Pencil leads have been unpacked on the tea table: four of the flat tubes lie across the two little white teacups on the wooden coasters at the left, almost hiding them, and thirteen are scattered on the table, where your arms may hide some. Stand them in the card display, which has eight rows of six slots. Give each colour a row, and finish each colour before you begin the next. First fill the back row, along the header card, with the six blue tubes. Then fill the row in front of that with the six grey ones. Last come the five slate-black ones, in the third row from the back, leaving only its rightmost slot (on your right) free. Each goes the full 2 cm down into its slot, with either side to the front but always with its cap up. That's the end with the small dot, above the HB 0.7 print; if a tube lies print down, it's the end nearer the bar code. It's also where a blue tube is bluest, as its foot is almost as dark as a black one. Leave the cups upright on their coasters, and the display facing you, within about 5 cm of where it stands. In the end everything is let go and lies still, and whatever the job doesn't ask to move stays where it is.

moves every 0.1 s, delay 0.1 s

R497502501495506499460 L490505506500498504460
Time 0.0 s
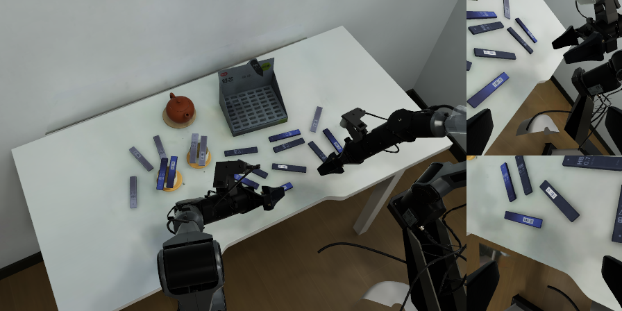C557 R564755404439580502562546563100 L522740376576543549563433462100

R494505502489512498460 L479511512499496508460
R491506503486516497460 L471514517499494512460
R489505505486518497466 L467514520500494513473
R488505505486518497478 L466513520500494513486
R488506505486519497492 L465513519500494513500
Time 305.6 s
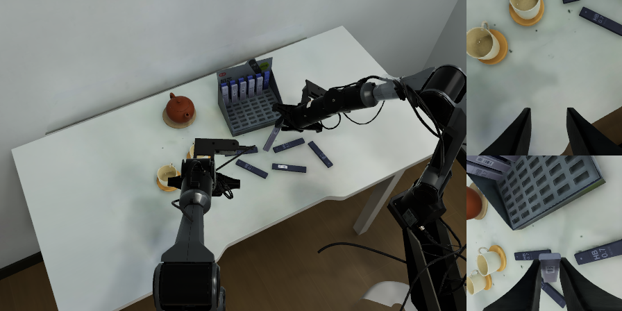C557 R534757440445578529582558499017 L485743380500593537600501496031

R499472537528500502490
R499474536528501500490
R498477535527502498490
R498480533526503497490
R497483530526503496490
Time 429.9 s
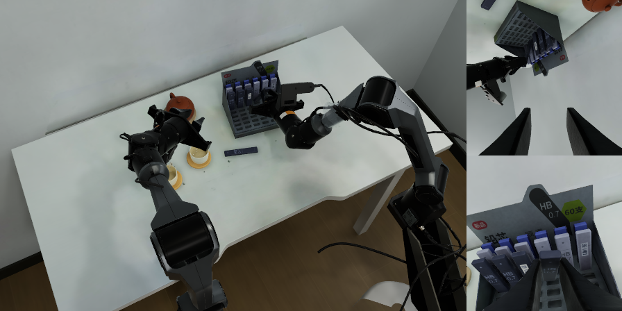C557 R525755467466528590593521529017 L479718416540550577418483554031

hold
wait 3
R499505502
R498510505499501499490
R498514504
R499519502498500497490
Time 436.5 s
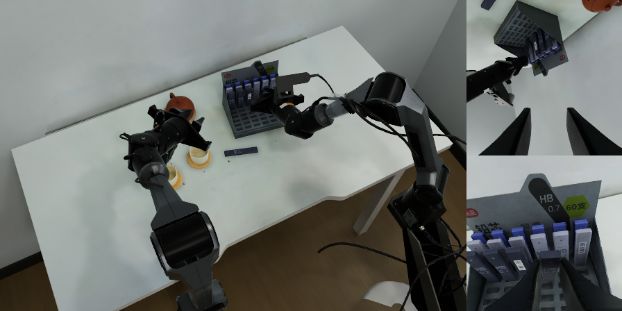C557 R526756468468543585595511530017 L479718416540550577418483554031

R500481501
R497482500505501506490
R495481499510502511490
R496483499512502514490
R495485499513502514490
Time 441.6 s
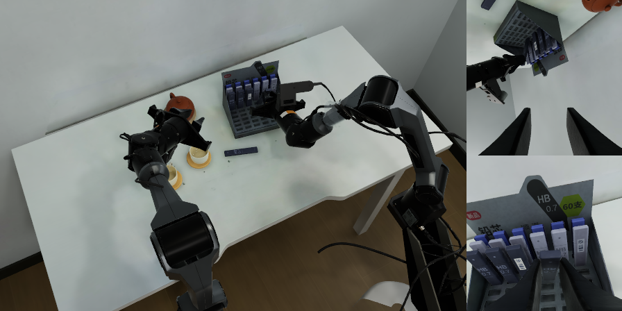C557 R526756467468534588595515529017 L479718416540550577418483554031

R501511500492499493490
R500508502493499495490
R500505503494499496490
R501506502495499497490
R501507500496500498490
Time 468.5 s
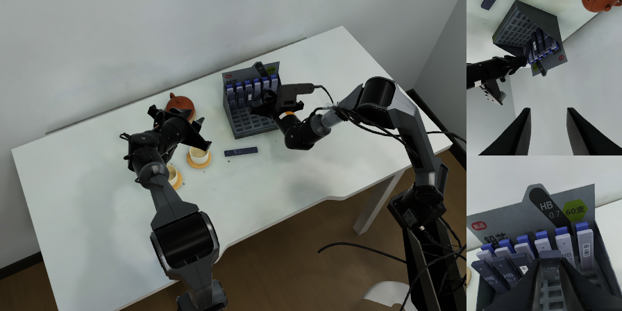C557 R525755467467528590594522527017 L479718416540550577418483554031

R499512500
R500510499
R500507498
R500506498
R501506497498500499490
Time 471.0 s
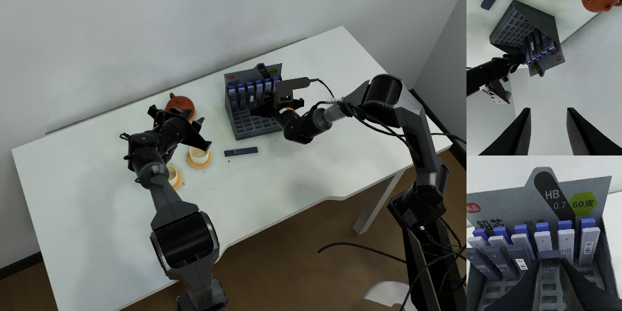C557 R526757466469541586595511529017 L479718416540550577418483554031

R501504502497501501490
R501504502497501501490
R501504502497501501490
R501504502
R501503501
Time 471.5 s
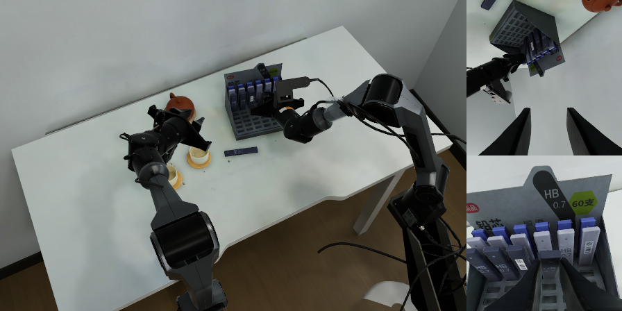C557 R526758467469543585595511529017 L479718416540550577418483554031

R501503500
R500502500
R500502500
R500502500
hold
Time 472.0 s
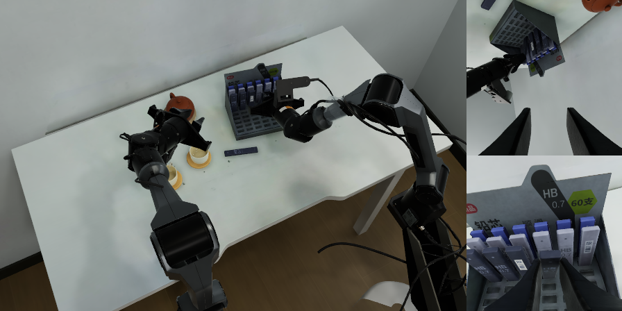C557 R526758467469543585595512528017 L479718416540550577418483554031

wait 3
R496504503496500496490
R493507507493500492490
R488508510491496488490
R485509510491493487490
R484508509493491489490
R483506508495491492490
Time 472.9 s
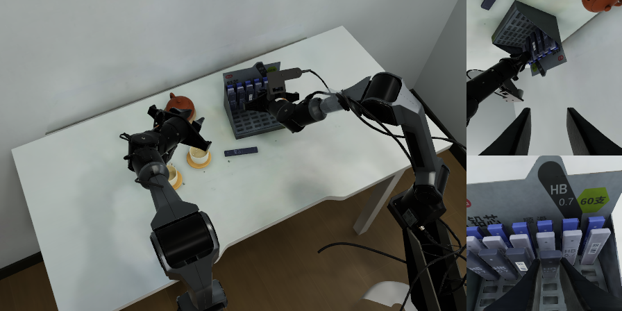C557 R522760470473555579595505530017 L479718416540550577418483554031

R486505505498493495490
R489503502500496498490
R493502500
R494502499
R495502498500499500514
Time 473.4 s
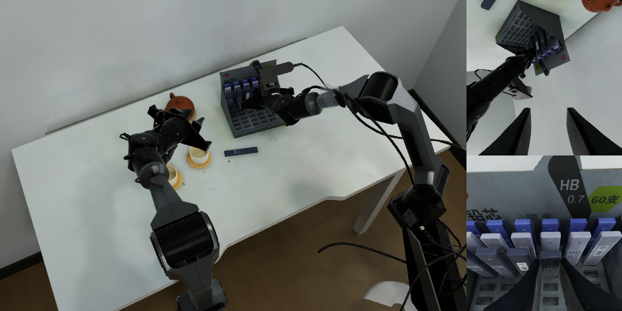C557 R519761473471558576594501534017 L479718416540550577418483554031

R495502497500500500509
R496502496500501499505
R496499497501503499500
R499494492
R502489485
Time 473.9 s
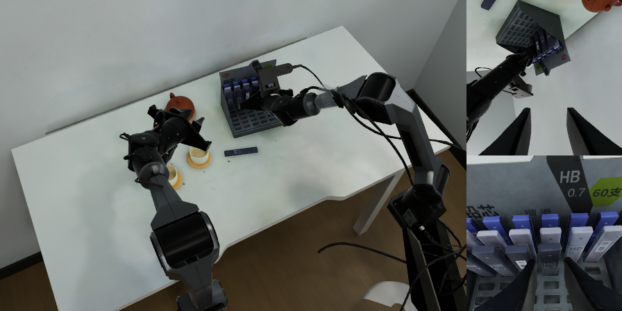C557 R519763472473560576595502532026 L479718416540550577418483554031

R507481478502501500500
R511473474503501502500
R514462482504502505500 L505508503497504503500
R516455491505503507500 L510516507494507506500
R516454498505503507500 L512521509492509508500
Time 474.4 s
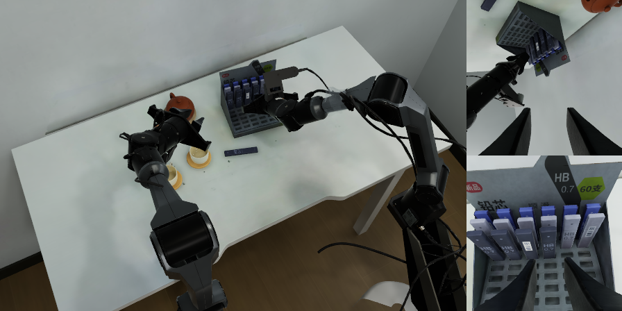C557 R522756465473559576595504531026 L479719416540552576419482555031

R517453501506503506500 L516525510491511509500
R518454502506502506500 L517526510491511509500
R519457502506503506500 L516524509491511509500
R521456503506503506500 L517525509491511509500
R521455503506503506500 L517526509491512509500
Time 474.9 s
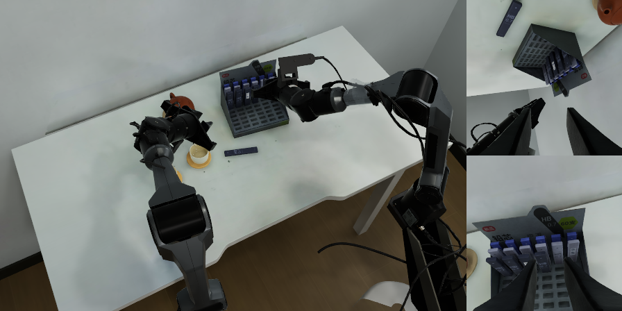C557 R528739465469552580595512529026 L484728420543565563429481568031

R521456503506503506500 L518525508491511509500
R522456502506503506500 L518526507491511509500
R523457501506503506500 L518526507491512509500
R522459501506502506500 L517526507491511509500
R523458501507502506500 L518527506491511509500
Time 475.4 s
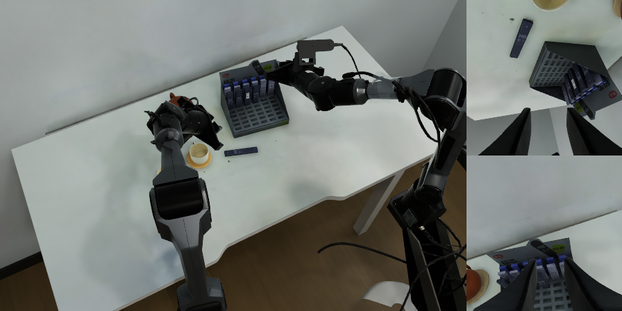C557 R535722466467544584594521527026 L491739425543576548442482580031

R524458500507502507500 L519527506491511510500
R522460500507502506500 L518526506491511510500
R514472500505501504500 L520530506490512511500
R507484499503500501500 L522534507489513513500
R503493499 L517526504491510510500
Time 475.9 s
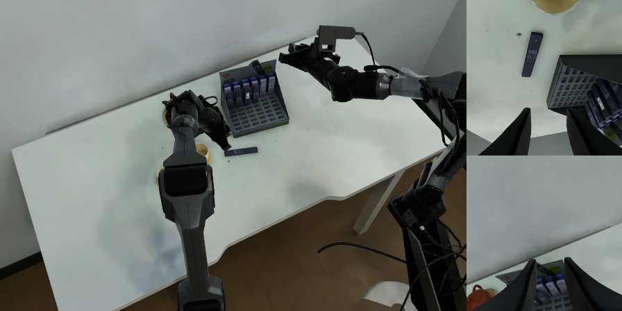C557 R542709467466535587593528525026 L498750428538587532457485589031

R502495498 L517527503491511510500
R501495498 L518530504491512512500
R501495498 L516524503493510510500
R501496499 L516527501492509511500
R500498499 L514526501492509510500
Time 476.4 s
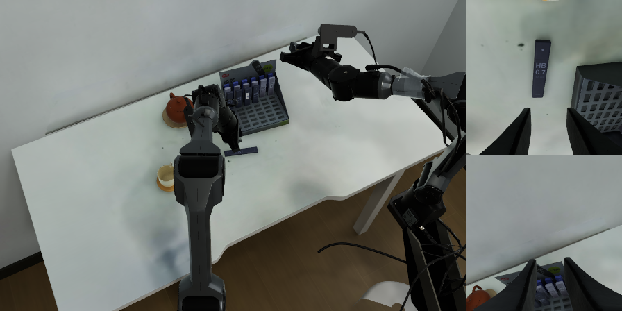C557 R542708467466535587593527526026 L505761431529594517473491596031

L513525502492509510500
L509523500494507509500
L505520498495505507500
L502516498497504505500
L501513499497503504500
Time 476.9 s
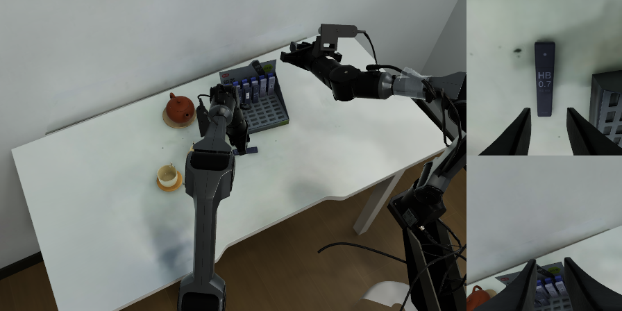C557 R543707467466535587593527526026 L509771432520598506482497598031

L502509499498503503500
L502508499499502503500
L502508498
L502509499
L501511499
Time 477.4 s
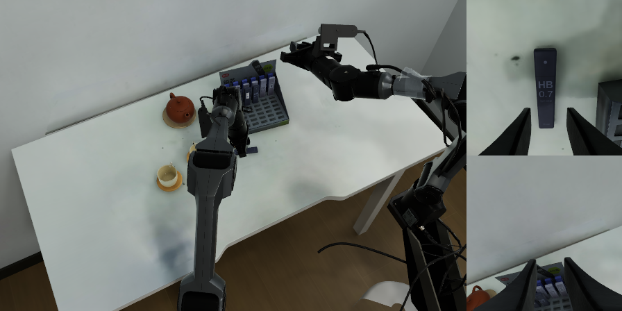C557 R543707467466535587593527526026 L509774432518598504484499599031

L501510498
L501507498
L501505498
L502503499
L502503499
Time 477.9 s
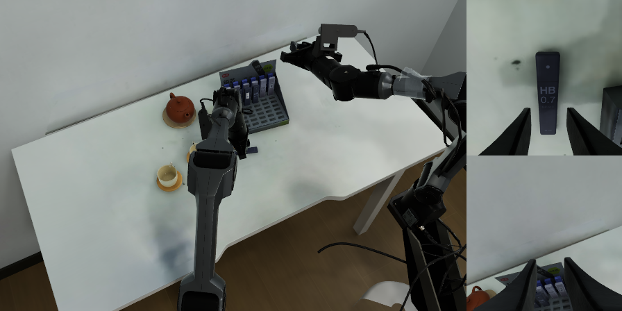C557 R543707467466535587593527526026 L508776431518598503484499599031

L501503499
L501503499
L501502499
hold
hold
hold
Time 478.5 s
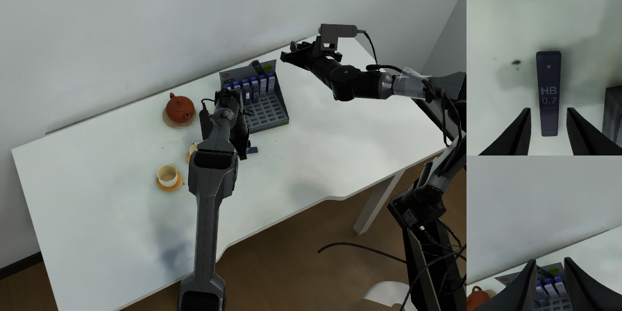C557 R543707467466534587593527526026 L509777431517599503485499599031

hold
L500504500
L500507501
L500509501
L500508501
L500507501
L500507501
L500505500
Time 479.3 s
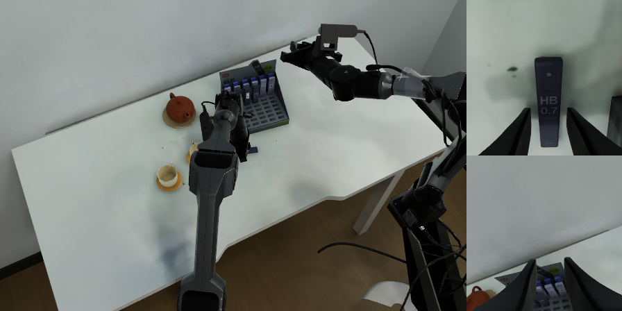C557 R543707467466534587593527526026 L509780431516599503485499599031

L499503500
hold
hold
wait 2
L500501500500500499479
L500501500500500499479
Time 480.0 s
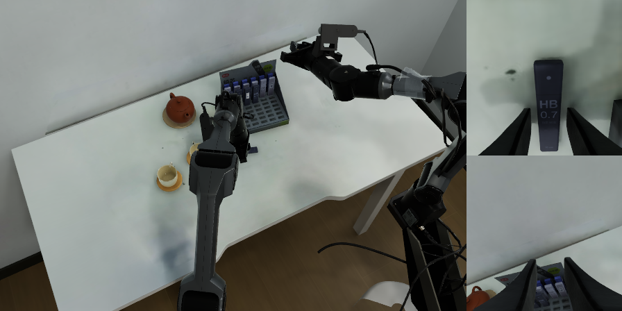C557 R543707467466534587593527526026 L509781431516599503485499599026

L499501500499501500489
L499501499499501500493
L499501499499500499493
L499501500499500499493
hold
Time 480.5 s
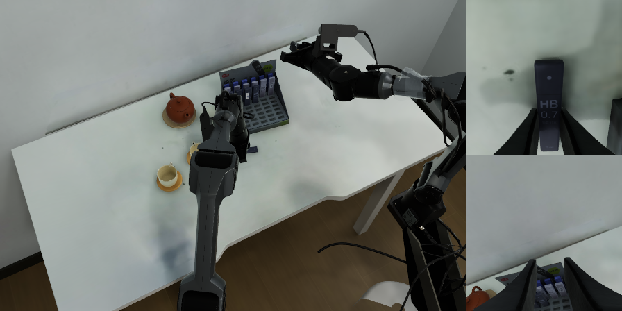C557 R543707467466534587593527526026 L509781431516599504485499599017

hold
hold
hold
hold
hold
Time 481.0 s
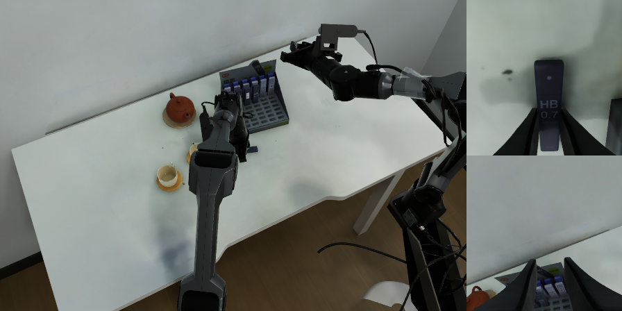C557 R543707467466534587593527526026 L509781432517598504485499599017

L500491500
L500482500
L500477498501505501490
L500473497502510501490
L501474493504517501490
L501475490504521501490
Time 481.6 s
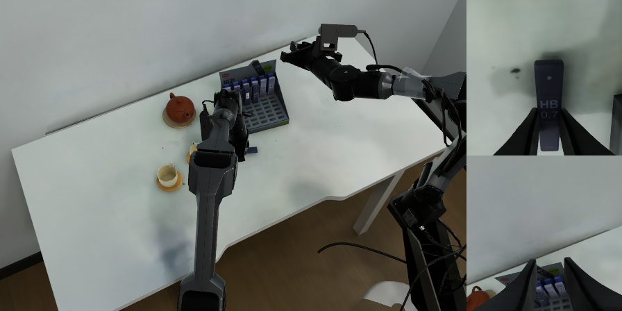C557 R543707467466534587593527526026 L508778430517599501491501600017

L501479485504524501490
L502482481503525501490
L503485478502525501490
L504486478502525501490
L504487478502525501490
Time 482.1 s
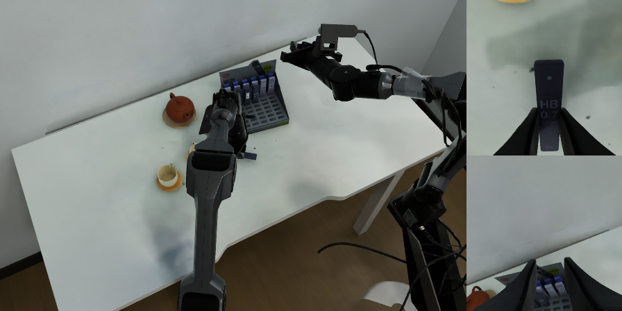C557 R543707467466534587593527526026 L508774424516599497524499597017

L504489478502525501490
L504489478502525501490
L504490478502526501490
L503490479502526501490
L502490479503526502490
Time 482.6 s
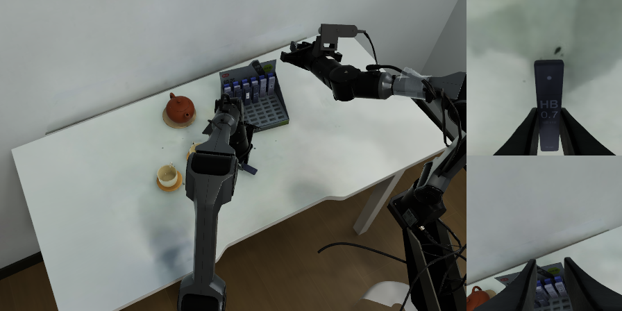C557 R543707467466534587593527526026 L508774414515598491555500584017

L501491479503525502490
L501491479503525502490
L500491480503526502490
L500492480503526502490
L500492481503526502490
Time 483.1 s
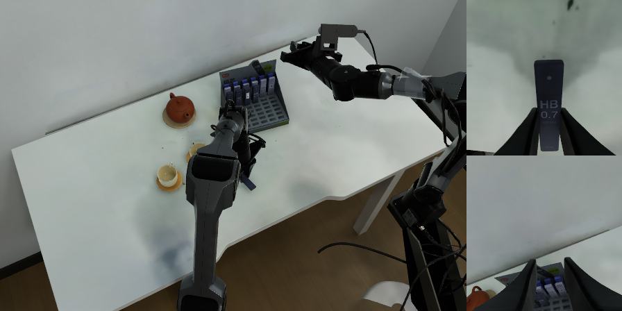C557 R543707467466534587593527526026 L508773403510598484580501560017

L499492481503526501490
L499493481503526501490
L499493481504526501490
L499493482504526501490
L499493482504526501490
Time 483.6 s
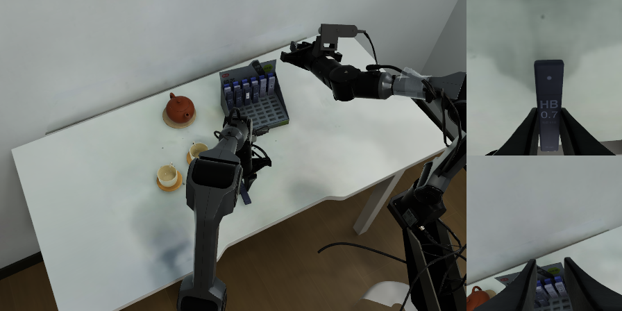C557 R543707467466534587593527526026 L508773394505598481595501530017

L499494483503526501490
L499494483503526501490
L500496483503526501490
L500497483504526500490
L499499485504526500490
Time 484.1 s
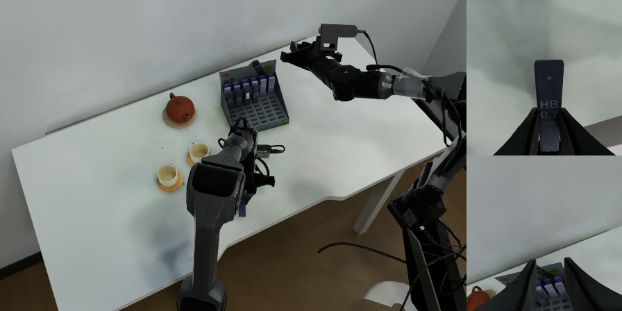C557 R543707467466534587593527526026 L507773385499598479600500496017

L499500486504526500490
L499501489504526500490
L500501491504526500490
L500503496504520500490
L500505500504515500490
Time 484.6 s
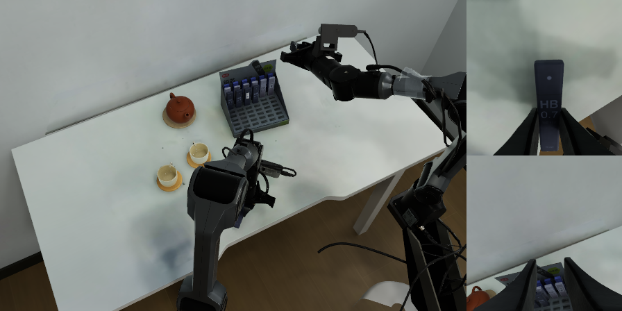C557 R543707467466534587593527526026 L507776379494598480593499463017

L500505502504510500490
L501503502503507500490
L501504501503504501490
L500505501502503501490
L500507502502502501490
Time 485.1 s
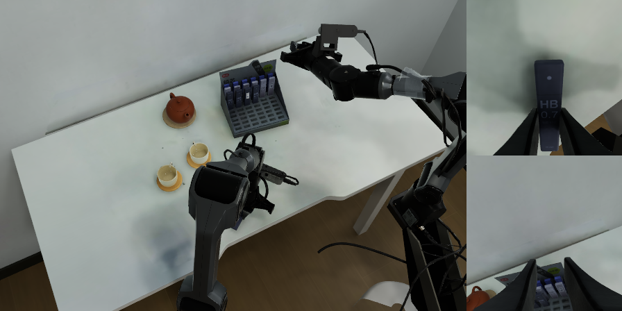C557 R543707467466534587593527526026 L507778378492598483589499454017

L500507502
L500504502
L500501501
hold
L500500501502501500515
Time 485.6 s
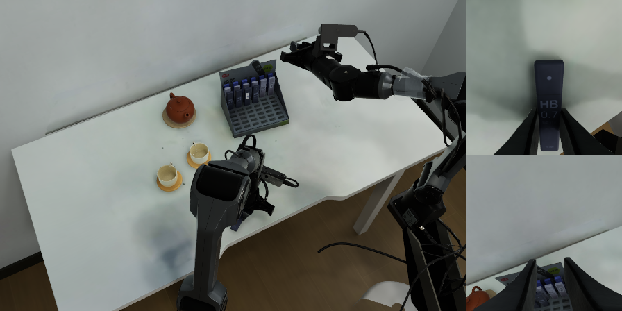C557 R543707467466534587593527526026 L507780378492598483588499453017

L500500501502501501515
L500500501502501501511
hold
hold
hold
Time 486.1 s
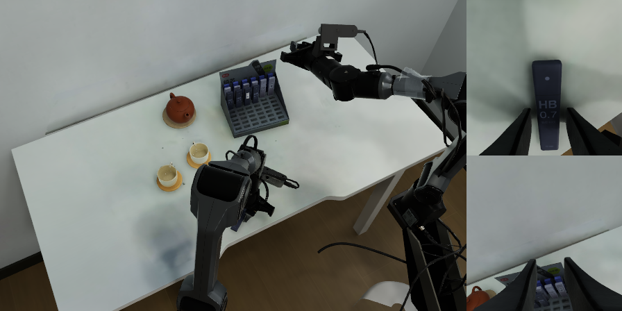C557 R543707467466534587593527526026 L507781378491598483588500452030

hold
hold
hold
hold
R497514493496499503507 L500498501
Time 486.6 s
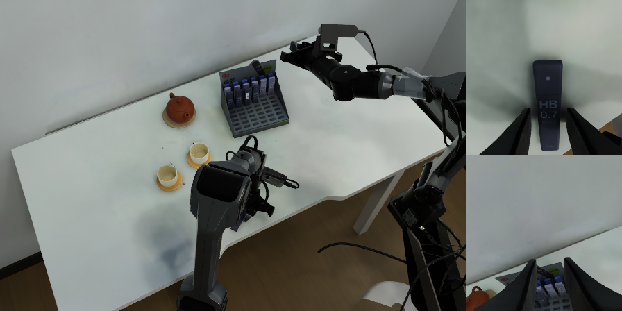C557 R543707467466534587593527526026 L507781379491598484588500452031

R494527487491497506507 L500497500
R491536483487496507500 L500495500
R488539479485495508500 L500493500
R486540477484494508500 L500491500
R486540478485495508500 L501490500
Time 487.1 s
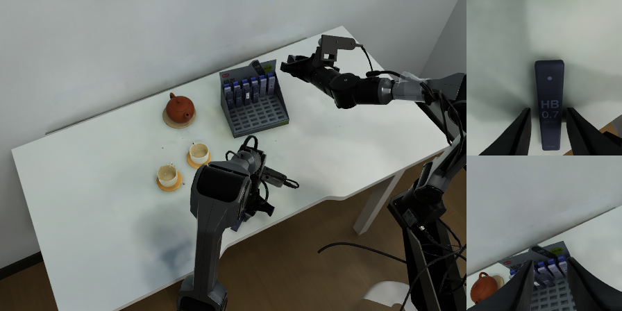C557 R542718462461542582590537524031 L507780379491598485588501452031

R486541477484495508500 L501488501
R485543476483494507500 L501487500
R486540477484494506500 L501487499
R486540475483495505500 L500484499501499499500
R487540474482495505500 L499482499502498499500
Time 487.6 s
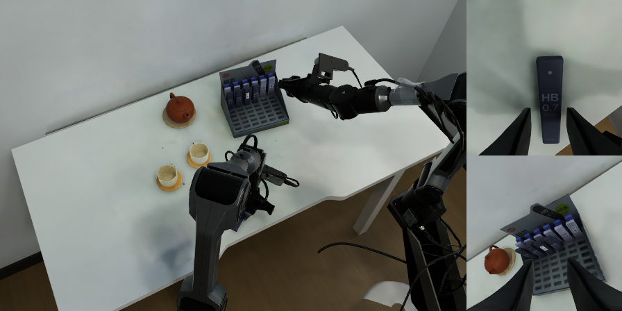C557 R538732453452553570584550519031 L507778379491599486588501452031

R489536476483496504500 L499483498502498499500
R488536474482496504500 L495484494501497499500
R488537472480496504500 L491484491502496499500
R490532476483496503500 L491485492501496499500
R489533473481496502500 L490485492502496499500
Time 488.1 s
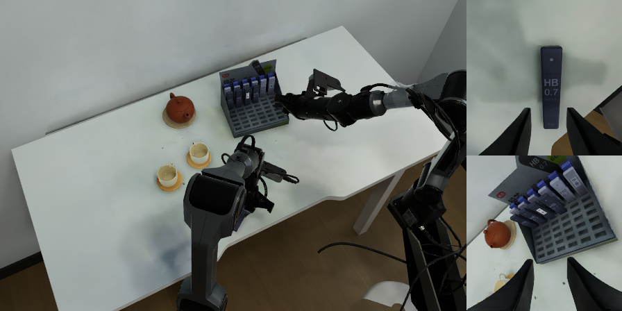C557 R534744444445564554580560511031 L506773378493599491589502454031

R488534470480497502500 L490484492503496498500
R491528475483498501500 L491487492502497499500
R491528473481498501500 L491486492503496499500
R489529469479497500500 L489485491504496499500
R491523475483497500500 L491488494503496499500
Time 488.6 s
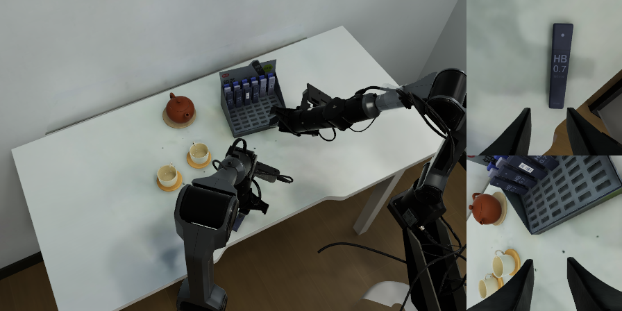C557 R530754434442573537578563499031 L502768375494600494591503458031

R488521472481498500500 L491487494504496498500
R485519470479499500500 L490486494504496498500
R483521464475499498500 L488483491505495498500
R482521459474499496500 L487483491505495498500
R483519458474499494500 L487483490506495498500
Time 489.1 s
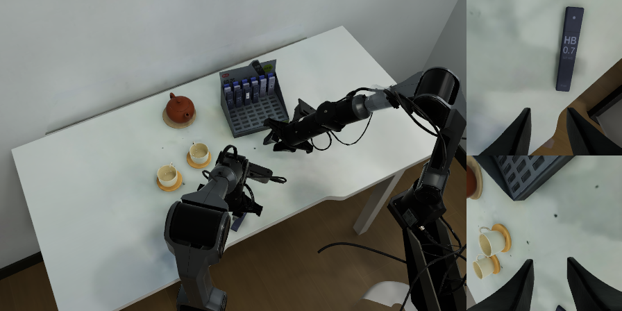C557 R526763423442580515578560484031 L498764372496600500593504463031

R483517458474499493500 L487483490506495498500
R483515459474500492500 L487483490506495498500
R483513458475500491500 L487484490506495498500
R483510457475500489500 L487484489506495499500
R484509457475500488500 L488485489506495499500
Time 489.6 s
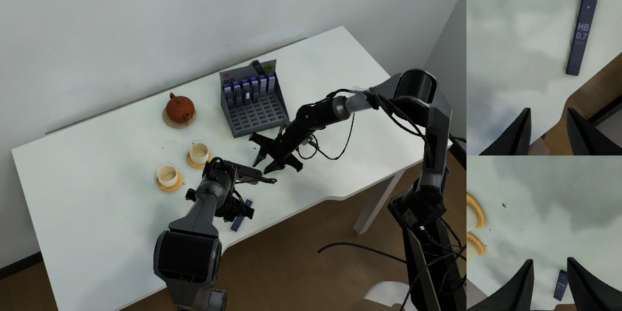C557 R518768408449585488583544466031 L492758368497600508595505471031

R485507458476500487500 L488485489506495499500
R487506460477501487500 L488485488505495499500
R492505471483501490500 L491489491503496499500
R494504474483501490500 L492490490503497499500
R494503477483501490500 L492490489503497499500
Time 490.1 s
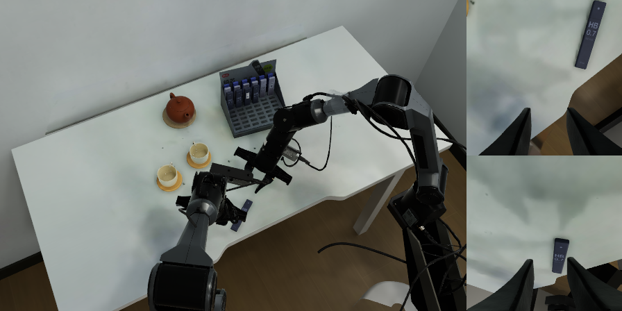C557 R513770394461585464587521456031 L488753364498598517597506477031

R495502479485501491500 L493491490502498499500
R497505483487501491500 L493491489502497499500
R498508487489500493500 L493491489502498499500
R499509490490500494500 L494491489502498499500
R500507492492501495500 L497494491
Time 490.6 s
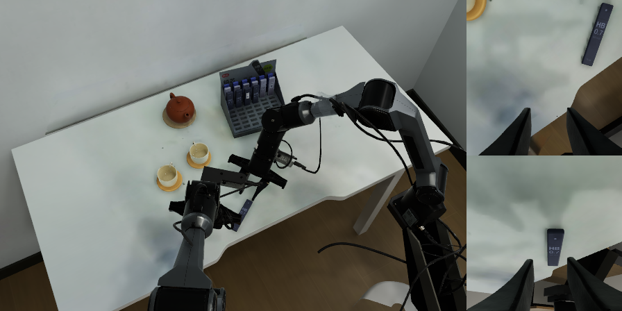C557 R511772389469583453588506454031 L485750362497597523598508482031

R500506494494501497500 L498495492500499499500
R500507495496501498500 L498494492500499499500
R499508496496501499500 L497493491501498499500
R499509497497501499500 L497493491501498499500
R499508497497501499500 L498495492
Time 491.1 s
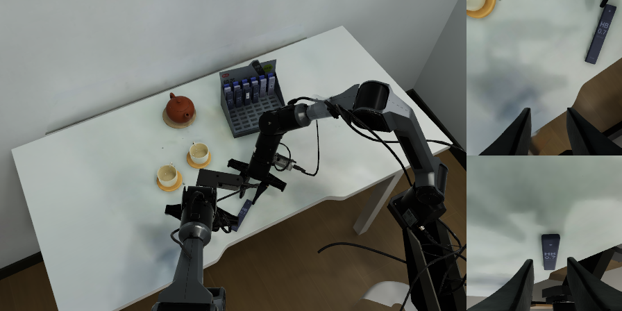C557 R511775387472582449589502454031 L483748360496596526599508485031

R499506498 L499497494
R498504498 L500498495
R498502499 L501498495
R498502499 L502498496
R498502499 L502498496
